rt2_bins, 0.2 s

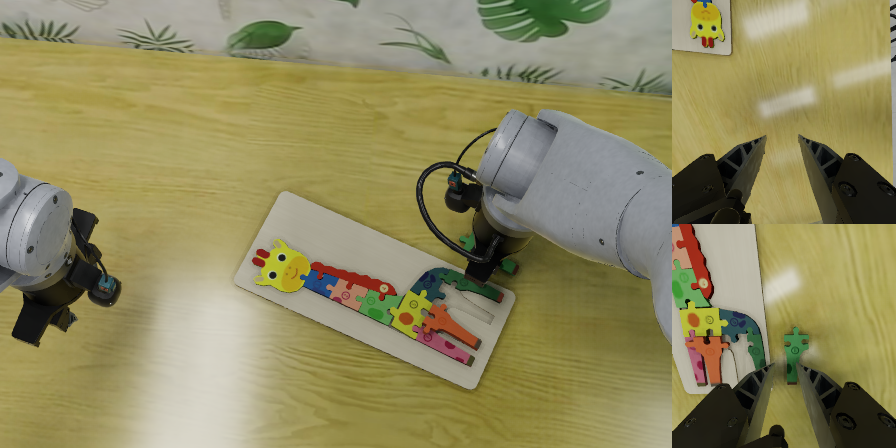R 458 -119 34, -3 1 -100, 92 -39 -3, 24. L 327 337 122, 0 0 -100, -97 23 0, 37. Camera 100 27 1084, 34 4 -94, 11 -99 0

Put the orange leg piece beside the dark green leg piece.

0 108 136 134 137 137 125 179 128 128 128 128 128 128 136
